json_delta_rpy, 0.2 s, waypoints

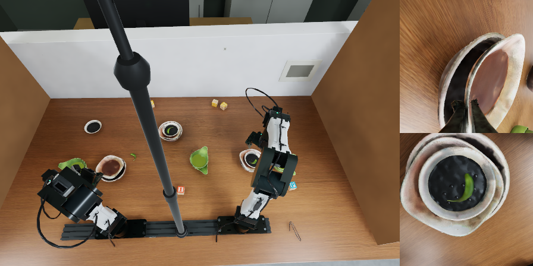R 281 -352 144, 0 0 -100, -63 -77 0, 100. L 227 370 66, 63 -33 -70, 60 -36 72, 5. Camera -175 -49 995, 55 -4 -83, -4 -100 2

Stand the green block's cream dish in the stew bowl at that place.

{"right": {"position": {"x": 0.2, "y": -0.1, "z": 0.1}, "grip": 1.00}, "left": {"position": {"x": -2.5, "y": -5.1, "z": -4.2}, "rotation": {"roll": -1.0, "pitch": 0.3, "yaw": 0.0}, "grip": 0.00}}
